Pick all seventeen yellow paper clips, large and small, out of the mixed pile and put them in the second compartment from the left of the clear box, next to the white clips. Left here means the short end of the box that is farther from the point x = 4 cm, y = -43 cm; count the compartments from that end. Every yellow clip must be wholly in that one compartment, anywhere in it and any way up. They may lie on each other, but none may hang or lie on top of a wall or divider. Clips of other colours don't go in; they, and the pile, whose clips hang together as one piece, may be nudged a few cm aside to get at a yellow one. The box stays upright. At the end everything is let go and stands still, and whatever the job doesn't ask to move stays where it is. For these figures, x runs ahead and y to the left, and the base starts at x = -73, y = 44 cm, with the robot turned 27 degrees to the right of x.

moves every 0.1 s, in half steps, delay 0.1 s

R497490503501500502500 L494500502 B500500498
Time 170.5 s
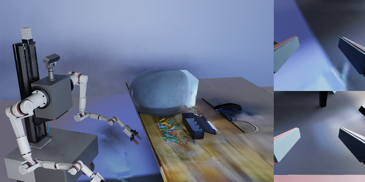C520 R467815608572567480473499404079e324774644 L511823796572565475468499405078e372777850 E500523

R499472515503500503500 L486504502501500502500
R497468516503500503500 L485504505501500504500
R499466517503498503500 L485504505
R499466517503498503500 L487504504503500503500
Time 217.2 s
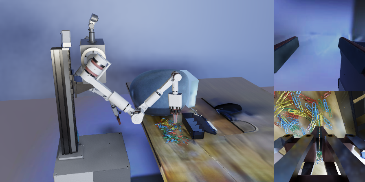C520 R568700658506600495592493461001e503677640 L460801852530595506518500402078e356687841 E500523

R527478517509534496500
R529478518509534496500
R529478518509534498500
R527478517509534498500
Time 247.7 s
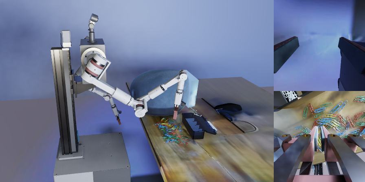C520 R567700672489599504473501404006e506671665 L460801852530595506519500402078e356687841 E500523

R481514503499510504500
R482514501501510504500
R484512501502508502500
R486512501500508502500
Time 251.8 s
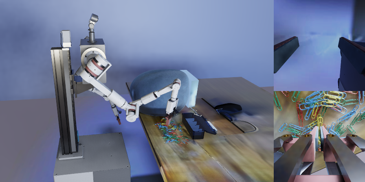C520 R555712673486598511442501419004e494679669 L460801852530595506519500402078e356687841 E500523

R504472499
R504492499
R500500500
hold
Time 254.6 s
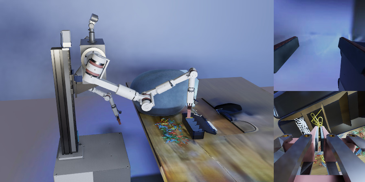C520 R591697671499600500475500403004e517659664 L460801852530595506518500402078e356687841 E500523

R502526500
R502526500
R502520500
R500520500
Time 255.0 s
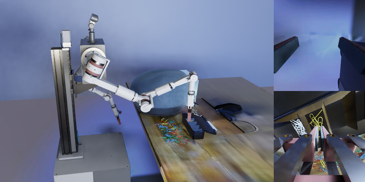C520 R592704671499600499475499403004e515661664 L460801852530595506518500402078e356687841 E500523

R500524500
R498522500
R498510500500498500514
R500502500500498500506
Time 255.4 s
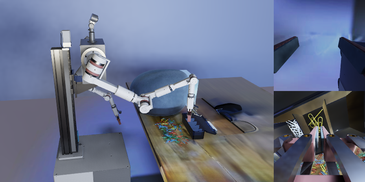C520 R592708671499600499476499403006e514663664 L460801852530595506518500402078e356687841 E500523

R500470500
R500442500
R502434500
R502432500
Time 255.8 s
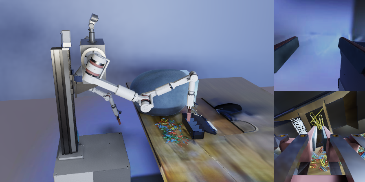C520 R591703671499600500476500403011e515661664 L460801852530595506518500402078e356687841 E500523

R491460494500502498518
R482488489501502496518
R478498488499500496513
R476498487
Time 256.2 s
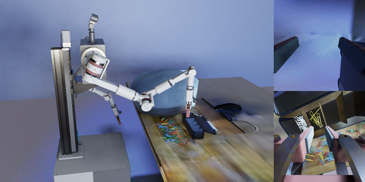C520 R589694670501600500475500403027e516660664 L460801852530595506519500402078e356687841 E500523

R478498488
R480500488498502498500
R478500488499502496500
R476500487
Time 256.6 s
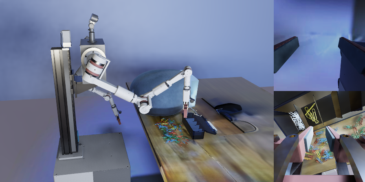C520 R584694667502600499475500403028e513664663 L460801852530595506519500402078e356687841 E500523

R476498487499502496500
R480498488
R481506490499500496500
R481516490
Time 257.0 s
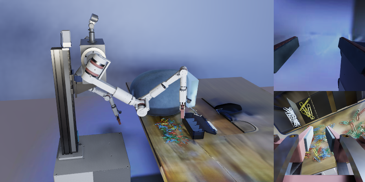C520 R579694665505600498474500404028e509669662 L460801852530595506519500402078e356687841 E500523

R479520490498502498500
R481516490499502496500
R487520494
R492524497500502498500
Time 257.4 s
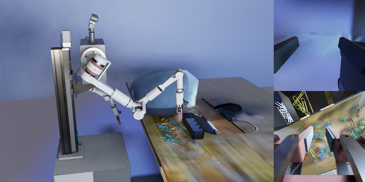C520 R575698663507600497473499404028e504674661 L460801852530595506519500402078e356687841 E500523

R494522499499502496500
R494520499
R494520499
R496514499500502498500
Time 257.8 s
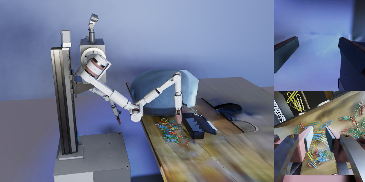C520 R574703662510599496472499404028e500677660 L460801852530595506519500402078e356687841 E500523

R496512499
R496512499498500498500
R496512499499500496500
R496510499
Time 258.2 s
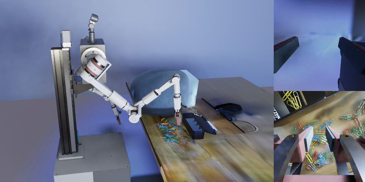C520 R574705661512599496472499404028e498680660 L460801852530595506519500402078e356687841 E500523

R496510499
R498508500500502498500
R498508500
R498508502498502498500
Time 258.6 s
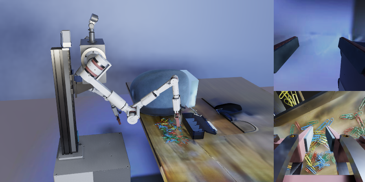C520 R573708661513599495471499404028e495682660 L460801852530595506519500402078e356687841 E500523

R498506500
R498508500501500496500
R498508500
R496504499
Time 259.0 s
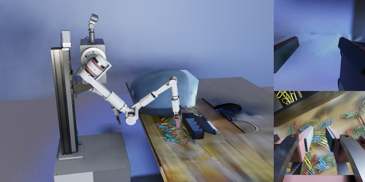C520 R573709661516599495470500404028e493683660 L460801852530595506519500402078e356687841 E500523

R500504500498502500500
R502506500
R500508502500502500500
R500508502
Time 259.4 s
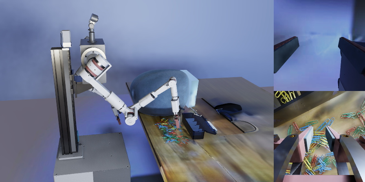C520 R573710661516598494469500405028e492684660 L460801852530595506519500402078e356687841 E500523

R500506500500502500500
hold
hold
hold
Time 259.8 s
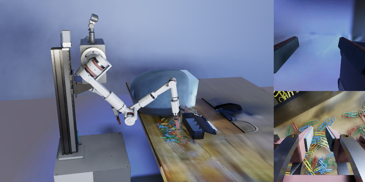C520 R573711661516598494469500405028e491684660 L460801852530595506519500402078e356687841 E500523

hold
R500504502
R502506502502502498500
R502506502
R502506502
R502504502500500498500
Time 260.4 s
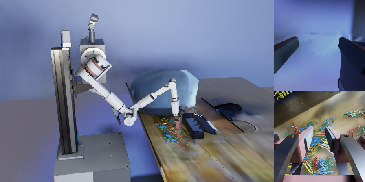C520 R573713661517598495468500405028e490685661 L460801852530595506519500402078e356687841 E500523

hold
hold
hold
hold
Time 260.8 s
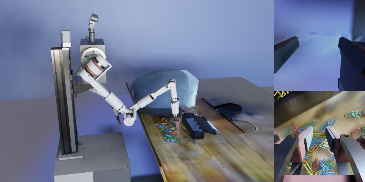C520 R573713662518598495468501405029e490685661 L460801852530595506519500402078e356687841 E500523

hold
hold
R500500500
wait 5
R502500500
hold
hold
hold
hold
R500500500500500502495
R500500500500500502495
R500500500500500500495
R500500500500500500495
R500500500500500500495
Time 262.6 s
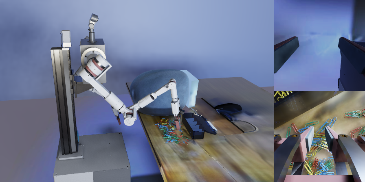C520 R574713662517598494468500405025e490685661 L460801852530595506519500402078e356687841 E500523

R500500502500500500495
R500480500500500500509
R500460500
R502472500500500500495
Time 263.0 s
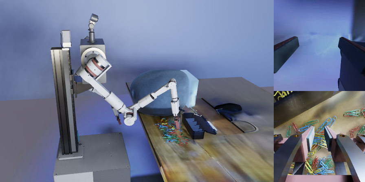C520 R573711662517598495467501406023e490684661 L460801852530595506518500402078e356687841 E500523

R502492498500500500495
R500498500500500500495
R500498500500500500495
R500498500500500500495
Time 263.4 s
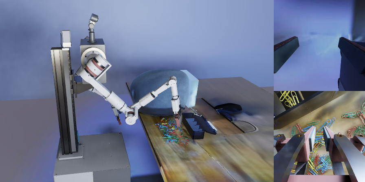C520 R574709662517598495467501406017e492683661 L460801852530595506518500402078e356687841 E500523

R500498500500500500495
R500498500500500500495
R500500500500500500495
R500500500500500500495
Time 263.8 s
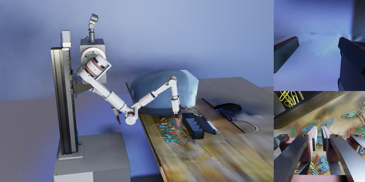C520 R573709662517598495467501406009e492683661 L460801852530595506518500402078e356687841 E500523

R500498500500500500495
hold
hold
hold
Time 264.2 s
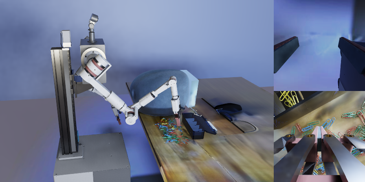C520 R573709662517598495467501406000e492683661 L460801852530595506518500402078e356687841 E500523

R500502502499498494529
R497504506496496487529
R495504505494496487522
R495504503497498493505
R498504502
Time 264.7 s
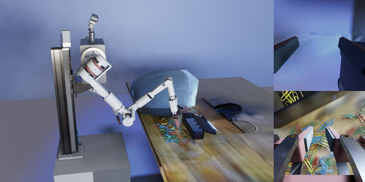C520 R573710662524597493469501405028e487686661 L460801852530595506518500402078e356687841 E500523

R500506502498502500500
R500508500
R498508502500502500500
R498502500
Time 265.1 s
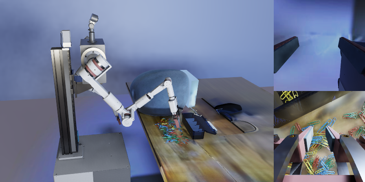C520 R573711663525596492469500405028e486687661 L460801852530595506518500402078e356687841 E500523

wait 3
R502502500
R502506500500502498500
R502508498501504496500
R500508498
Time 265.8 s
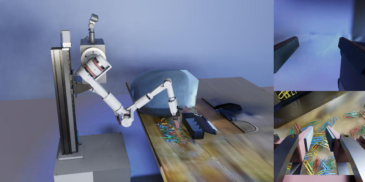C520 R573712663526596492467501405028e485687661 L460801852530595506518500402078e356687841 E500523

hold
hold
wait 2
R500500500500500500494
R500500500500500500494
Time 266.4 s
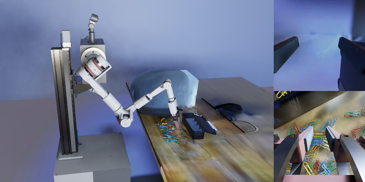C520 R573713663527596492467501406028e484688662 L460801852530595506518500402078e356687841 E500523

R500498500500500500488
R500498500500500500488
R500500500500500500494
R500498500500500500494
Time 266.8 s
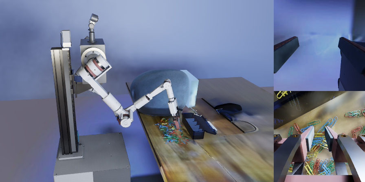C520 R573713663527596492467501406024e484688662 L460801852530595506518500402078e356687841 E500523

R500478500500500500494
R500460500500500500504
R504472501
R502492500
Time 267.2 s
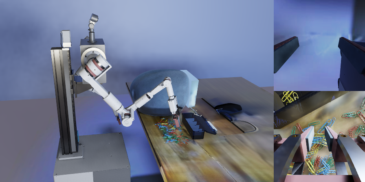C520 R573709663526596492466501406024e486687662 L460801852530595506518500402078e356687841 E500523

hold
hold
R504492501498484502509
R506486501495470503500
R506484501497468506500
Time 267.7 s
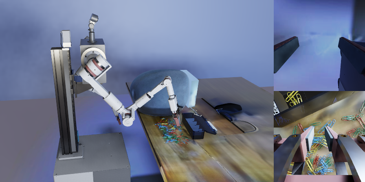C520 R574707663526596493474500403025e488686661 L460801852530595506518500402078e356687841 E500523

R506484501497466506500
R508484499495466503500
R508486499495466505500
R508484501497466506500
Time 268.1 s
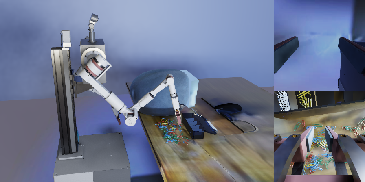C520 R575704663524597497501497400025e493684656 L460801852530595506518500402078e356687841 E500523

R508484499497466506500
R508484499495466505500
R508484501495466503500
R508486501497466504500
